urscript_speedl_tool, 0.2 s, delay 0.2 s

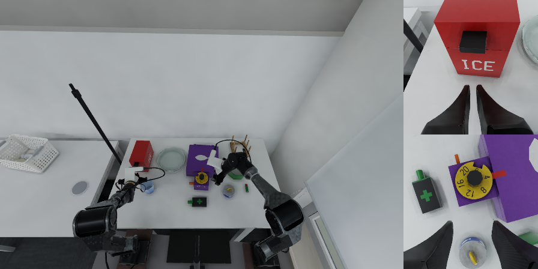R 86 773 400, -34 93 14, 32 -2 95, 44. L -364 859 443, -17 61 77, 99 7 15, 7. Camera 934, 1 75 66, 100 -2 0

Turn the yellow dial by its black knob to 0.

speedl(in_tool([0.066, 0.032, 0.063, 0.12, 0.05, -0.25]), a=5) # right
rq_move(126) # right
speedl(in_tool([0.001, -0.002, 0.004, -0.01, 0.00, 0.01]), a=5) # left
rq_move(237) # left
